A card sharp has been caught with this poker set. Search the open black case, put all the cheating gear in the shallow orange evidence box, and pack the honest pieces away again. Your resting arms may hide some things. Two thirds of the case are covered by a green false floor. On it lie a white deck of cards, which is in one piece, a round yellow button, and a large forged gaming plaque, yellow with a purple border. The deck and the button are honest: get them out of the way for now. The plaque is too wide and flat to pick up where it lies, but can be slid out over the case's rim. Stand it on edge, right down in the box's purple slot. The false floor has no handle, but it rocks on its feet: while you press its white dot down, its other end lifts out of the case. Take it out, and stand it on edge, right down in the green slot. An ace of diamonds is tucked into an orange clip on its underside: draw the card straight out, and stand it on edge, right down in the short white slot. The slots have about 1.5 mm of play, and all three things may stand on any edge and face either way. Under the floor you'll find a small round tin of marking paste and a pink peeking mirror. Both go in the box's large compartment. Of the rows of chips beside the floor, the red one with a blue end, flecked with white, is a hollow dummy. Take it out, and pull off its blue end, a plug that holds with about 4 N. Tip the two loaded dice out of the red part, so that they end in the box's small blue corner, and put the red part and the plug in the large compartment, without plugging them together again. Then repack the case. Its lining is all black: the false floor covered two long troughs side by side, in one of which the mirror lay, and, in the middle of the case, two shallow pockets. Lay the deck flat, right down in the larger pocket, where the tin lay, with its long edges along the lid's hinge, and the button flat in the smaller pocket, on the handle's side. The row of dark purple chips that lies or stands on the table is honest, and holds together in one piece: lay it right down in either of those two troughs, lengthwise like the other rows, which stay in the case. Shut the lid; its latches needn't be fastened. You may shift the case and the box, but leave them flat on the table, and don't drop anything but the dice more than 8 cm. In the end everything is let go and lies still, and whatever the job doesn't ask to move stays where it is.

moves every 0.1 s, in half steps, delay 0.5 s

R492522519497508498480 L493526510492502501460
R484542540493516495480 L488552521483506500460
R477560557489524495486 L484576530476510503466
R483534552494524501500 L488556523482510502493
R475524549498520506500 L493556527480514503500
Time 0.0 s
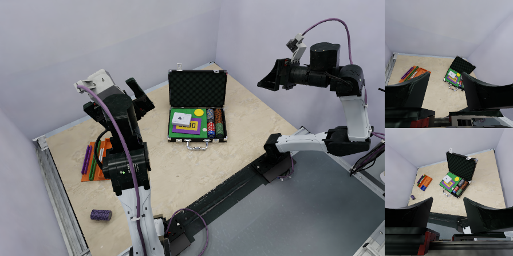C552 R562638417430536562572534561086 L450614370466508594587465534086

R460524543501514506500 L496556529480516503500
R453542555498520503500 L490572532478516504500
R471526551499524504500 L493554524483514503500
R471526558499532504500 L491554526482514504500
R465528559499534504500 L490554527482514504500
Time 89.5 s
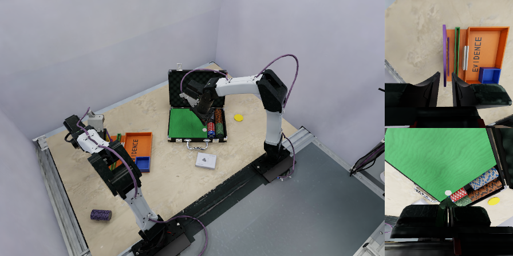C552 R511726438481597517565499576000 L397721398495580560600504502030

L499426460505498503500
L502404462509502509500
L523402485518514520500
L543410506522524531500
L561432521528532537500
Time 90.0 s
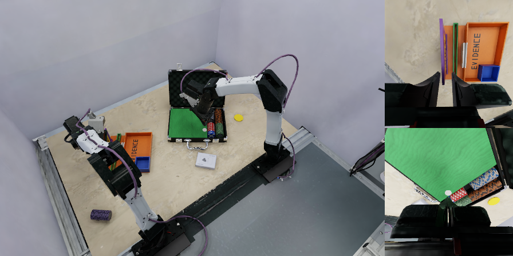C552 R511726438481597517565499576000 L398722393498583556600501502030

L570456530528534540500
L565470536529536543500
L553470540532534545500
L547466541535532547500
L544464541537532548500
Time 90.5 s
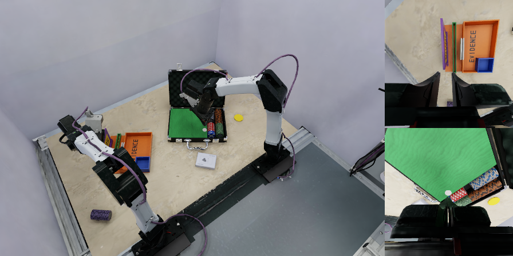C552 R511726438481597517565499576000 L402710390494578562599511496030

L546464542537532551500
L545464544539532552500
L543468543539530552500
L541468542540528551500
L540468541540528551500
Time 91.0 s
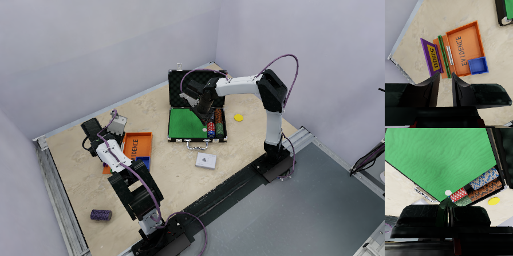C552 R511726438481597517565499576000 L417710394496568573592531476030

L540466541540528551500
R500514500 L543466540540528551500
R500528500 L545466540543528550500
R500540500 L547466538543528550500
R496544502 L547466538543528550500
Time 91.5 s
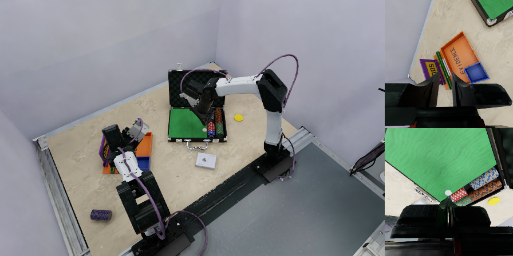C552 R511726438481597517565499576000 L429712399500555583574556463030

R491538506 L547468538544526549500
R488536506 L547478538542526547500
R490534507 L550486533541526546500
R491532506 L550484533541528546500
R494530505 L553478533544530546500
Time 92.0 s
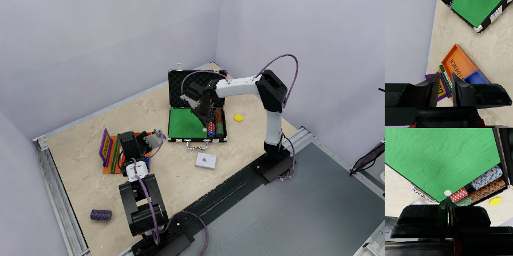C552 R513730437482597517565499576000 L441713405509542591549577460030

R493528503 L557474531544530546500
R493526503 L561474529545532544500
R493526503 L565474526545532544500
R494526505 L563476525545534544500
R492524504 L564480524545534544500
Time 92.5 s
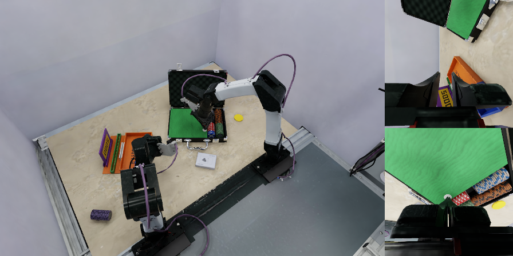C552 R512734437481597517565499576000 L453718411520530593518592466030

R492524504 L559482520541530539500
R490522503 L555482519537528534500
R492524504 L534468517531518525500
R490522503 L520470517527512517500
R492516504 L512478514519506511500
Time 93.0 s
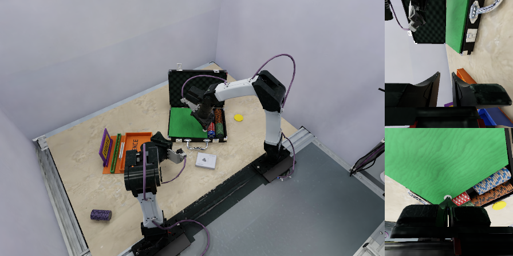C552 R512734437481597517565499576000 L463722416533523592492597479030

R493514503 L511494513513504506500
R492514504 L507500510508502503500
R493514503 L506496509508502503500
R493514503 L501492508507500500500
R493514503 L501494508507500500500
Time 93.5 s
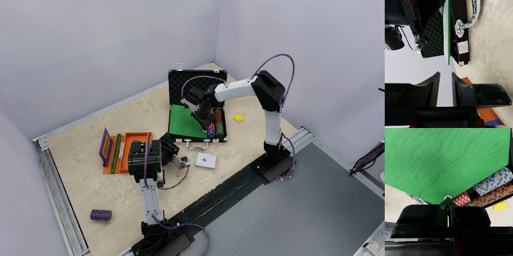C552 R512735437482597517565499576000 L470725417542519589476597490030

R493514503 L501496508506500499500
R493514503 L501496508
R493514503 L501488508507500500500
R493514503 L501482508507498500500
R493514503 L500478507509498501500
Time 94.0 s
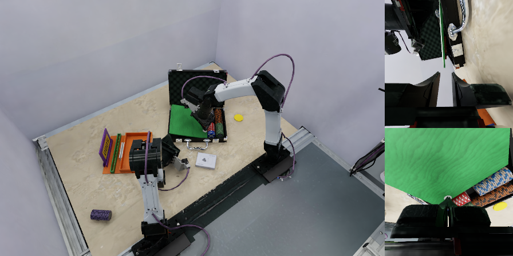C552 R512735437482597517565499576000 L471729418543522588475596489030

R493514503 L499478509509498501500
R493514503 L499478509509498501500
R493514503 L499478509508498499500
R493514503 L500480507508498499500
R493514503 L498482506507498500500
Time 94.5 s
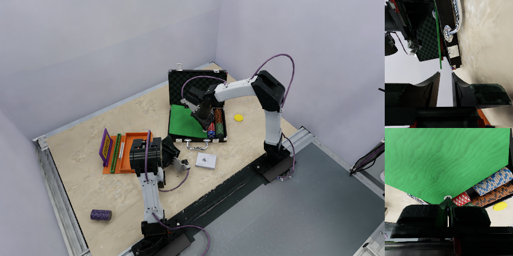C552 R512735437482597517565499576000 L471731418544523587475596487030

R493514503 L499488504
R493514503 L498492503
R492514504 L496496502
R493514503
R493514503
R493514503
R493514503
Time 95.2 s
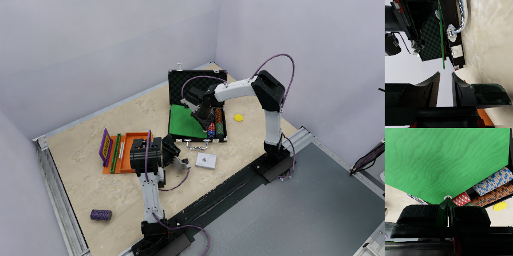C552 R512735437482597517565499576000 L471729419543520588474596491030

R493514503 L504496518499498502492
R493514503 L510494531499498502492
R493514503 L510496531498498503494
R492514504 L512506528
R493514503 L508516520492498501500
R493514503 L509518521493500500500
R493514503 L508516516494500501500
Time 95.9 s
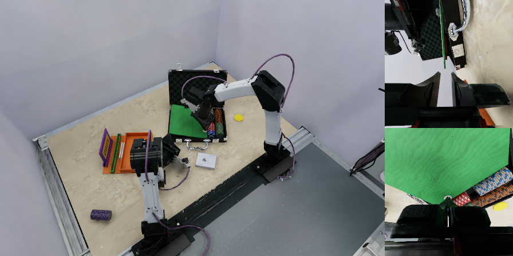C552 R512735437482597517565499576000 L471727421543519589474596492023

R493514503 L510516514
R493514503 L511518513
R493514503 L513518516
R493514503 L513518516
R493514503 L513518516
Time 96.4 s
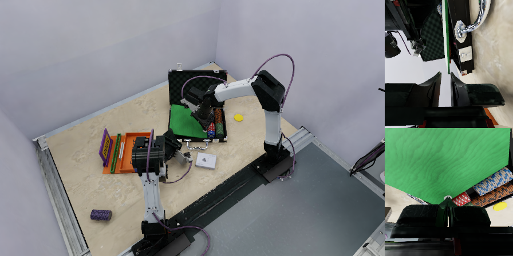C552 R512735437482597517565499576000 L473726426542519589474596492023

R493514503 L510516510
R493514503 L508516506
R493514503 L507516500
R493514503 L507516500
R493514503 L507516500
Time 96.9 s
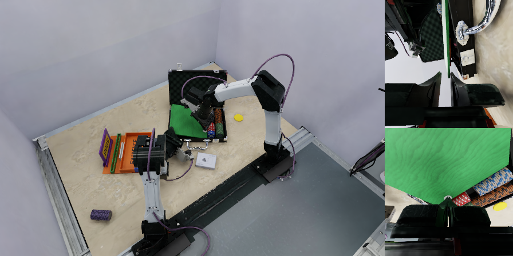C552 R512735437482597517565499576000 L474727429541519589474596492023

R493514503 L507516500
R493514503 L506514499
R493514503 L504514498
R493514503 L500510497
R493514503 L500508497
R493514503 L500504497
R493514503
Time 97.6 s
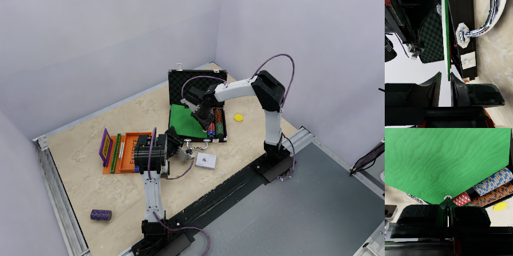C552 R512735437481597517565499576000 L475728430542520589473596491023

R493514503
R493514503 L500502500498500499478
R493514503 L500502500498500499478
R493514503 L500502500498500499487
R493514503 L498502499498500499494
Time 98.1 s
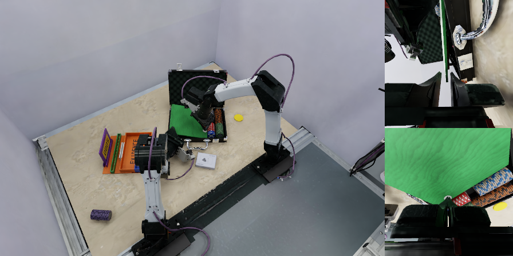C552 R512735437481597517565499576000 L475728430542520589473596491023

R493516503 L498504499498500499494
R493514503 L500502500498500499494
R493514503 L500504497
R493514503 L500502500
R499486504
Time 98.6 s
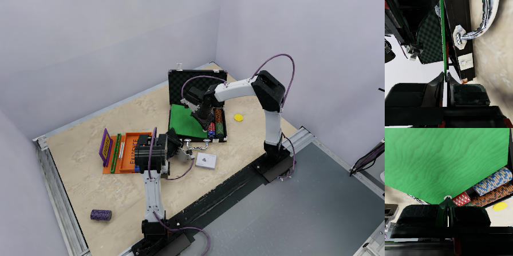C552 R512735437481597517565499576000 L475728430542520589473596491007

R503456507
R510428507500502500500
R510424507
R533414506
R557408503
R578402501
R567422499
R575434492 L500492500
R584442486495496497500 L501482498
R589444485495498497500 L501476498
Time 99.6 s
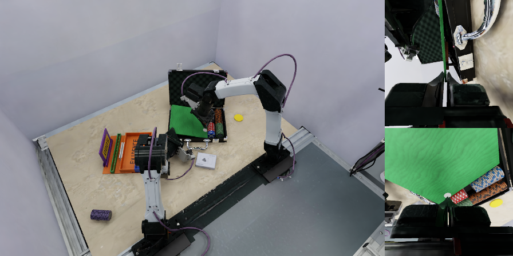C552 R515727438481597518565499576000 L475728430542520589474596491006

R578430487492500504500 L500460497
R561426487489502512500 L498446499
R542432486484502518500 L498422499
R528432488481504523500 L498404499
R511430488479504529500 L492398501505500489496
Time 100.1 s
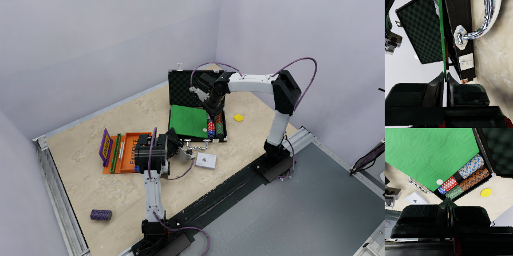C552 R525717439480596518566500575000 L475728430542520589474596490006

R498424489480506535500 L484398506506498477496
R488422486479506539500 L480400510509498463496
R483422486479506539500 L477394515513496450496
R479422485478508541500 L477382518519496445496
R476422485477510543500 L483372517523498440496
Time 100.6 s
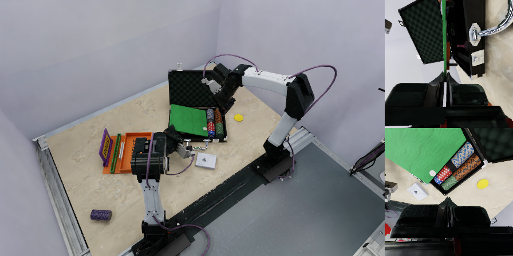C552 R532709440471595512570512571000 L475720428543525587474595485005

R476422485476512544500 L486360517527498441496
R473418486478512545500 L486350517530498440496
R477426488486508537500 L490356517536500457496
R471424492488508538500 L490354515536498457496
R469420495487510540500 L488354514535498454496
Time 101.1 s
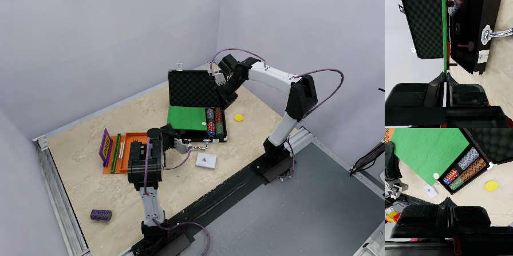C552 R530701440454589503569534564000 L472718428545524586500596473005

R464414499485512546500 L486352510533496447496
R463410501484514547500 L481344509535496444496
R470420498489510539500 L485354507536496459496
R467422494489508539500 L487352505536496459496
R467424494487510540500 L487352501536496457496
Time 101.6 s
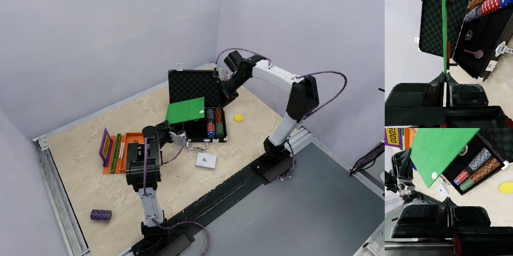C552 R527696439439579496566553553000 L470711429547512587530591471005

R462422495483512544500 L486348500534496448496
R472434495486508534500 L484356498537494462496
R470434494484508536500 L482354497536494459496
R463430493485508538500 L482352494536492457496
R454426492483508542500 L480346493534490448496
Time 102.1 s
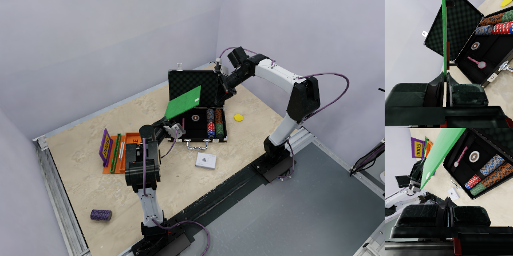C552 R521687441425566495558569543000 L469705430545501589556578471005

R465434490487506535500 L479356495535490461496
R457426491489506536500 L483352493536490459496
R451424490488506538500 L488352489536490457496
R440420487485506541500 L487350484534490448496
R435416491484506543500 L490344480535488444496
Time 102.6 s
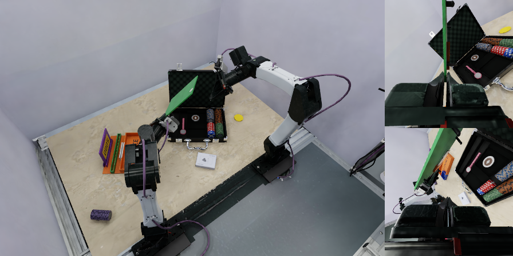C552 R516682441415552495548582530000 L469699430542492590575558470005

R454424492490504535500 L490356480536490457496
R453422496491506537500 L493360475534490456496
R450424498489508536500 L499366470532490454496
R443428497488508538500 L502370467531490453496
R446430501489510536500 L503378465530490458496
